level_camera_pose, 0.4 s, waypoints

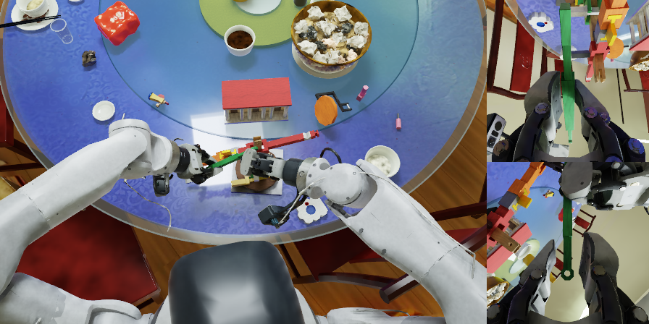R 4 803 308, -77 51 38, -59 -79 -14, 26. L -76 868 319, 60 79 14, -18 -3 98, 12. Camera 1139, -1 93 36, 100 1 0
R501701327423551538441421486026 L481717330560579514482497598012

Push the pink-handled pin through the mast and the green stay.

R504699326423551538441421486027 L481717330560579514482497598000
